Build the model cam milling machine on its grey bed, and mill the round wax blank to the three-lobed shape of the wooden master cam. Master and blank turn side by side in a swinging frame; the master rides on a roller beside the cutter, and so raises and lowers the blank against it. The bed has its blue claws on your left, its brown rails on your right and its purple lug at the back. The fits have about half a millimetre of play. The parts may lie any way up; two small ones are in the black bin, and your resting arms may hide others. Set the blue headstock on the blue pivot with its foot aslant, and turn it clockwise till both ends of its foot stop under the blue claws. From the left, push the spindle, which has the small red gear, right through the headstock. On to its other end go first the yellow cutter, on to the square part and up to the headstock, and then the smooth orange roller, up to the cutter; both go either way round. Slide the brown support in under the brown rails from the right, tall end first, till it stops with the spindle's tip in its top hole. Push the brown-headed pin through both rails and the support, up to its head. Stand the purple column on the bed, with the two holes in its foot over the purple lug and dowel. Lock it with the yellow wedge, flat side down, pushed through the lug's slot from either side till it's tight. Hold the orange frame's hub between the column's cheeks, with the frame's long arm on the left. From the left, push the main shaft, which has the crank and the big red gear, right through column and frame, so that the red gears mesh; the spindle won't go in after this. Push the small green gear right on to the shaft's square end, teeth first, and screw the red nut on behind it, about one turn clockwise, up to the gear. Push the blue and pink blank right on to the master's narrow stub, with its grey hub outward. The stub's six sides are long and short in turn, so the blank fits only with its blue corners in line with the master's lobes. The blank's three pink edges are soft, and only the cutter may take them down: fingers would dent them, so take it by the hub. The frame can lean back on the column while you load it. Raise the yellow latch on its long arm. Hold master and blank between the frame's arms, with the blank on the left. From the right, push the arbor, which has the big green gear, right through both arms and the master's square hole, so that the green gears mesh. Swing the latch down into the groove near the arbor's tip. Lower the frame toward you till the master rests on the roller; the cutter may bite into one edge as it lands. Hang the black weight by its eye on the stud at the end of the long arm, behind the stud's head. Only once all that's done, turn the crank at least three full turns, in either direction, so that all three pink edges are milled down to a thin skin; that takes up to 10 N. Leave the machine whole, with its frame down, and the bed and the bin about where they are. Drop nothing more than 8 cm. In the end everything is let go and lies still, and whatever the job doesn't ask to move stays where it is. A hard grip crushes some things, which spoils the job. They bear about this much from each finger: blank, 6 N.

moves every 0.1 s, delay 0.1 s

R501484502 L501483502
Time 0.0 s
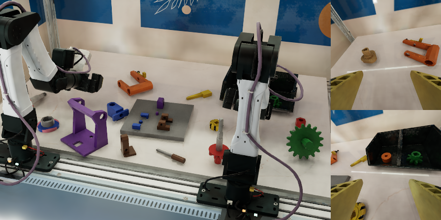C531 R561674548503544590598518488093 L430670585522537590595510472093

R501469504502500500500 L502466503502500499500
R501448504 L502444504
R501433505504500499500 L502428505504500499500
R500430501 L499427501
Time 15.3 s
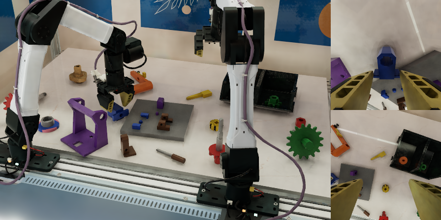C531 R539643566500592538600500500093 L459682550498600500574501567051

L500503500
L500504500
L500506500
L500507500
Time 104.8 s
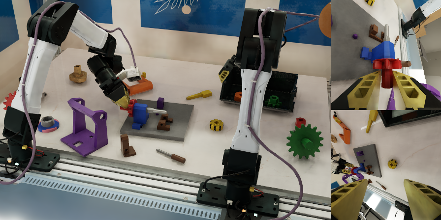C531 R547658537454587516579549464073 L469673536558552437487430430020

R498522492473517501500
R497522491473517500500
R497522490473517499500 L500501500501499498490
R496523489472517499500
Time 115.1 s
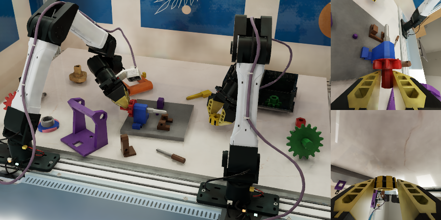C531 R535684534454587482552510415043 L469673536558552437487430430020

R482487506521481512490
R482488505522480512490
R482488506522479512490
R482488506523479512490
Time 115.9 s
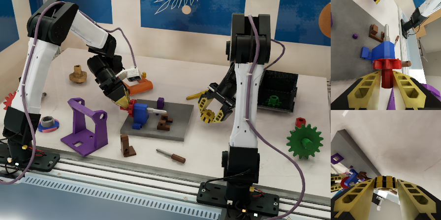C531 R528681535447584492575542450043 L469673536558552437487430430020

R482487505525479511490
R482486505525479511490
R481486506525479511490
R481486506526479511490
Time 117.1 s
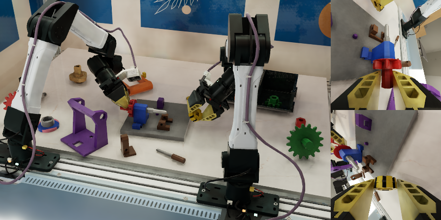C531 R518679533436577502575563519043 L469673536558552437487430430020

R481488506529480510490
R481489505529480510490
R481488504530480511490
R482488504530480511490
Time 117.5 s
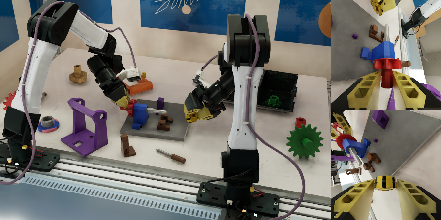C531 R515679532432573504567560544043 L469673536558552437487430430020

R482487504530480510490
R482486504531480510490
R482486503531480510490
R482486502531481510490
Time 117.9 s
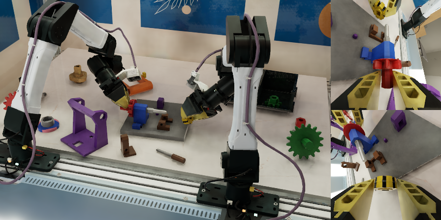C531 R512680531428570507556551566043 L469673536558552437487430430020

R481486502531481510490
R480485502531481510490
R481484502531481510490
R482484501531482510490
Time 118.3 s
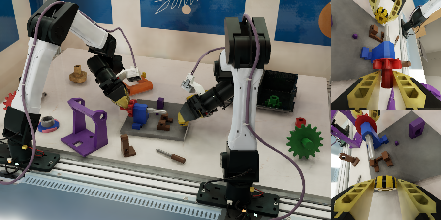C531 R509680529425566508542538582043 L469673536558552437487430430020

R484483501529483510490
R486482501527485510490
R485481504522488509490
R485481504517491509490
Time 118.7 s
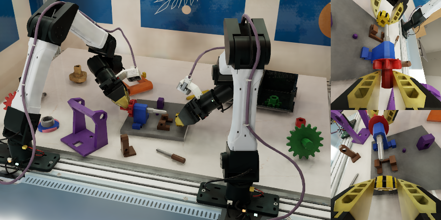C531 R506679528422561510529521594043 L469673536558552437487430430020

R483481505514493509490
R484481505512494508490
R484482505511495508490
R487483504509496508490
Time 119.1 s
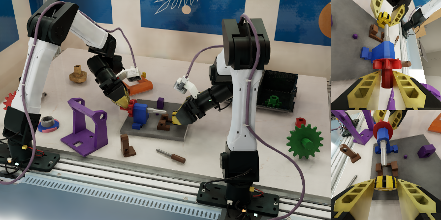C531 R503678529421560510524515596043 L469673536558552437487430430020

R491484504508497508490
R493485503507497508490
R493485503506497508490
R493485503506497508490
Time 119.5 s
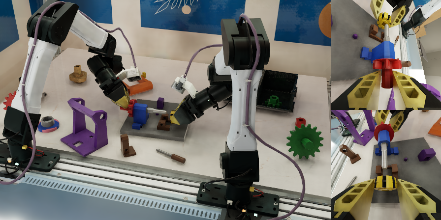C531 R502678529420560511523514596043 L469673536558552437487429430020

R493485503506498508490
R494486503506498507490
R496489502505498505490
R497494500502499503490
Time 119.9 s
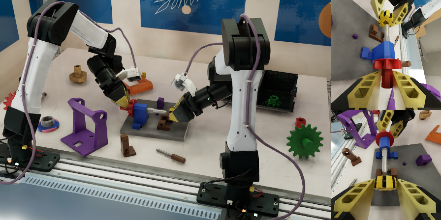C531 R501675530418555512522511597043 L469673536558552437487429430020

R499499499
hold
R501501498
R501501499
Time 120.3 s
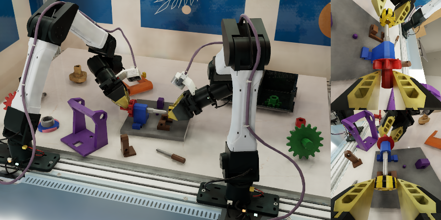C531 R500674530416553512521510597043 L469673536558552437487429430020

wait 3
R500502500501500501490
R499503500502501502490
R497503501
R496500503
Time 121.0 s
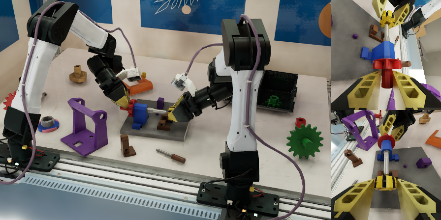C531 R500675529416553512520510597043 L469673536558552437487429430020

R496497505
R496497503
R495498502
R495498501
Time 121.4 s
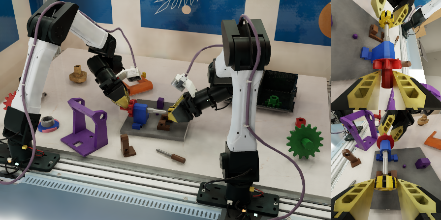C531 R500675530416552514521508597043 L469673536558552437487429430020

R496499501
R496499500
R497499500
R497499500
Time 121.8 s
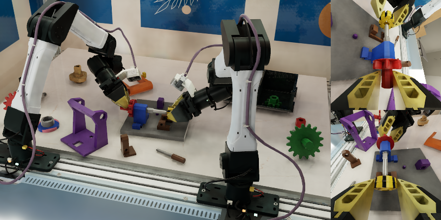C531 R499675530416552514521508597043 L469673536558552437487429430020

hold
hold
hold
hold
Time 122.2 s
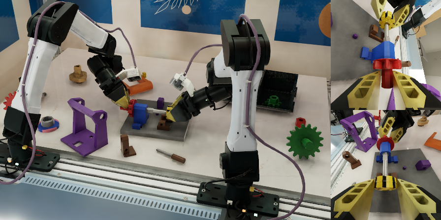C531 R499675531415552514521509597043 L469673536558552437487429430020

hold
hold
R499501500
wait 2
R499500500
R499500501
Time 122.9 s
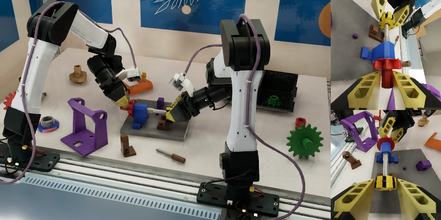C531 R499675530415551514521509597043 L469673536558552437487429430020

R498501500
R499500501
R499501501
R499501501
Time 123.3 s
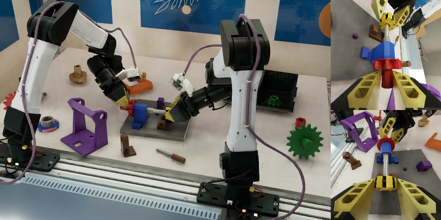C531 R498675530415551514521509597043 L469673536558552437487429430020

R497501501
R495501502
R494501502
R492500502501499500490
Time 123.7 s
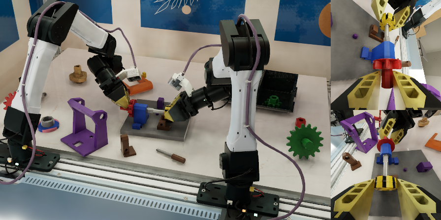C531 R497674531415551514521509597043 L469673536558552437487429430020

R491500502
R489499503
R487498503
R487498503
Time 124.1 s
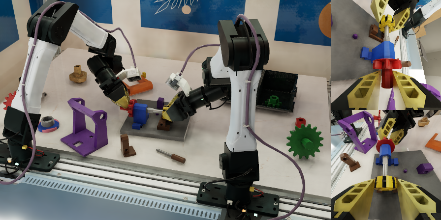C531 R495675531416552514522508597043 L469673536558552437487429430020

R487498503
R487498503
R486498503501498502490
R483498504502497502490
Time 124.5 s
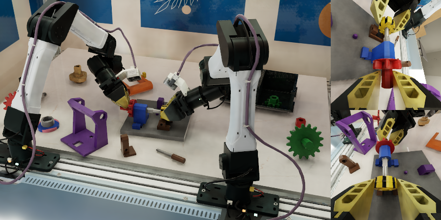C531 R494675532416553514523510597043 L469673537558552437487430430020

R500500500500500500490
hold
hold
hold
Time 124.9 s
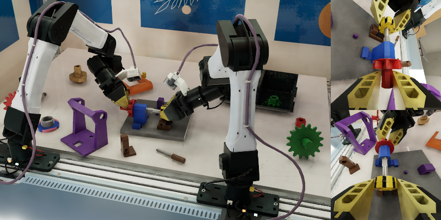C531 R494675532416553515524511597043 L469673537558552437487430430020

hold
R500500500500500500490
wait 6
R497499500502498501490
R494498500504497502490
R492497501505496503490
R490496501505496503490
R487496502504496503490
R485496502504496503490
R485496502504496503490
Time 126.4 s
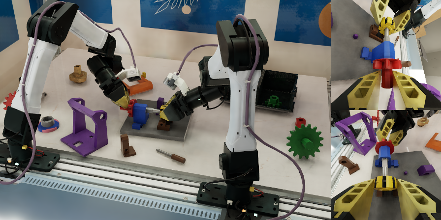C531 R494675532416552515523510597043 L469673537558552437487430430020

R483495503504496503490
R480495503504496503490
R480495504504496503490
R480495504504495503490
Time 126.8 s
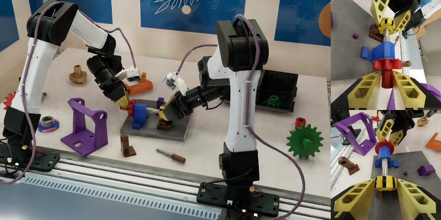C531 R493675532416552515524511596043 L469673537558552437487430430020

R479495504505495502490
R480495504505495502490
R479495504505495503490
R500500500500500500490
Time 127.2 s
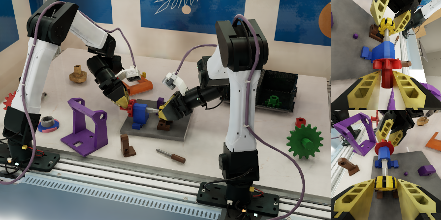C531 R493675532416552515525511596043 L469673537558552437487430430020

hold
hold
hold
hold
R500500500
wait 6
R497499500502498501490
R494498500504496501490
R492497500506494502490
R489496501506494502490
R486496502506494503490
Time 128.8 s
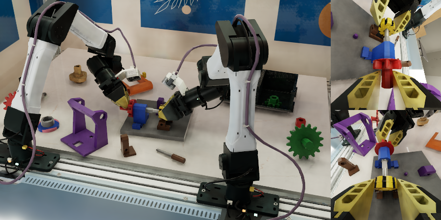C531 R493675532416552515524510596043 L469673537558552437487430430020

R483495502505495503490
R483495502505495503490
R481494503505494503490
R479494503506494503490
R479494504506494503490
R478494504506494504490
R478494504505494504490
R478493504506494504490
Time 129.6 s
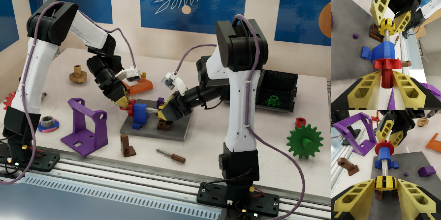C531 R493675532416552515524510596043 L469673537558552437487430430020

R478493504506494504490
R478493504506494504490
R478493504506494504490
R477493504506494504490
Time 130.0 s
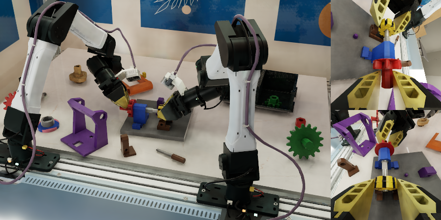C531 R492675532416552516524511596043 L469673537558552437487430430020

R477493504506494504490
R477493504507493504490
R477493504507493504490
R477493504507493504490 L502500499
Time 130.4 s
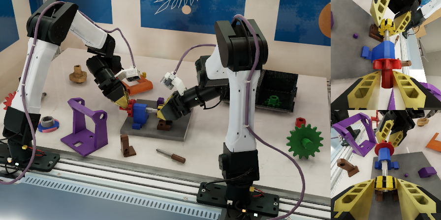C531 R492675532416552516525511596043 L469673537558552437487430430020

R476493504507493504490 L502500499
R476493504507493504490 L502500499
R476493504506493504490 L502500499
R476493504506494504490 L502500499
R474493505506493504490 L502500499
R472493505506493504490 L502500498
R470492506506493504490 L503500499
R500500500500500500490 L504500499
R500500500 L504500498
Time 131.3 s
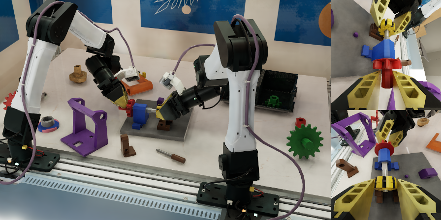C531 R491675532417553516525510596043 L468673537558552437487430430020

L505500498
L505500498
L505500498
L504500498
R500500500 L505500498
L505500498
L505500498
L504500498
L504500498
L504500498
L504500498
L504500498
L504500498
L504500498
L504500498
R501500500502498501490 L504500498
R503500500504496502490 L504500498
R504501500504496502490 L504500498
R505502499503497501490 L502500498
R503502499
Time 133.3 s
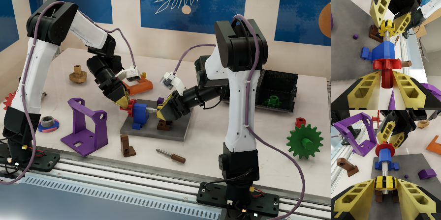C531 R492674532416552516523507597043 L469673537559552438486431429020

R501502499
R500502499
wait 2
R500502500
hold
R499502500
R499502500
R499502500
R499502500
R498502500
R498502500
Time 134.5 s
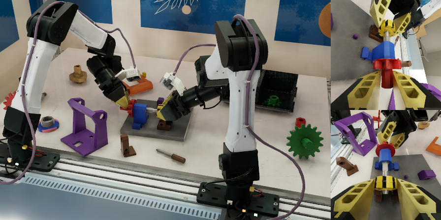C531 R492674532416552515522506597043 L469673537559551438486430430020

hold
hold
hold
hold
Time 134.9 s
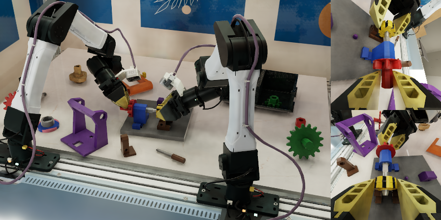C531 R491674532415550515521506598043 L469673537559551438486430430020

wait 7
R499499500500500500490
R496498501
R493497502501499500490
R492496502501499501490
R492495502
R491495502
R489495503502499501490
